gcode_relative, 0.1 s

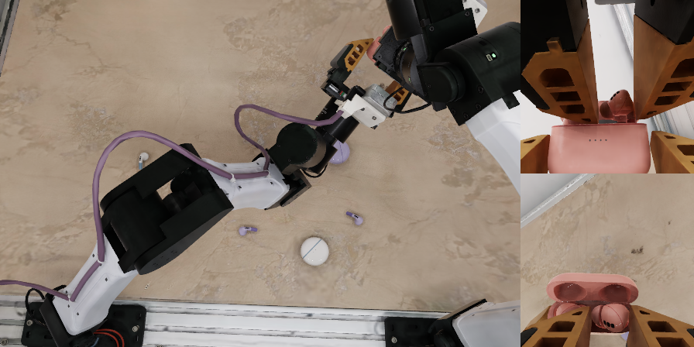R 380 -176 265, 62 -10 -78, -47 -84 -26, 22. L 386 -156 240, 71 -57 41, -48 -82 -31, 60. Camera 18 16 802, 31 0 -95, 4 -100 1

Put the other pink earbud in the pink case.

T1 G91 G1 X0.0 Y0.0 Z0.0 A0.0 B0.0 C0.0 S18.4
T2 G91 G1 X0.0 Y0.0 Z0.0 A0.0 B0.0 C0.0 S53.8
